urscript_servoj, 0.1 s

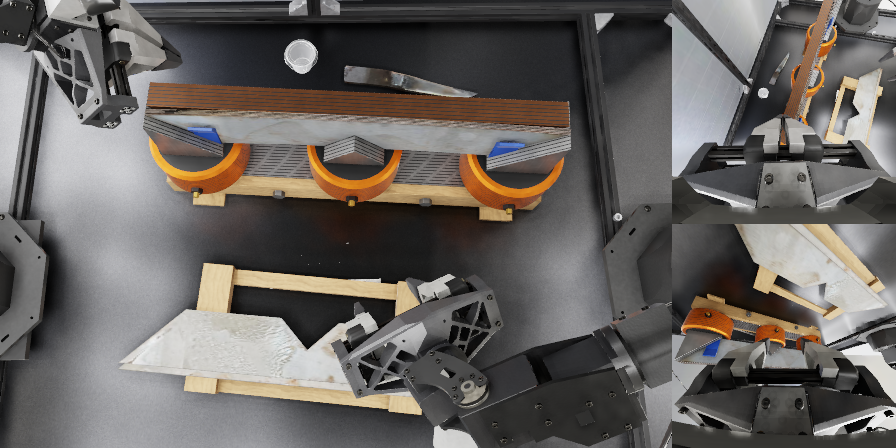R joints 21 9 12 -36 73 -80, -43 -70 178, 51 25 -82, -42 91 2, 55. L joints 38 -22 29 -16 45 31, 197 149 263, 23 -61 -75, -96 -27 -8, 0. Camera -129 -23 805, 26 1 -97, -1 -100 -1
servoj([0.3710, 0.1500, 0.2084, -0.6249, 1.2708, -1.3931]) # right
rq_move(40) # right
servoj([0.6639, -0.3887, 0.5097, -0.2775, 0.7792, 0.5460]) # left
rq_move(255) # left

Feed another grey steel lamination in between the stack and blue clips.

servoj([0.3344, 0.2406, 0.0990, -0.5289, 1.2441, -1.6185]) # right
servoj([0.6639, -0.3896, 0.5097, -0.2775, 0.7791, 0.5460]) # left
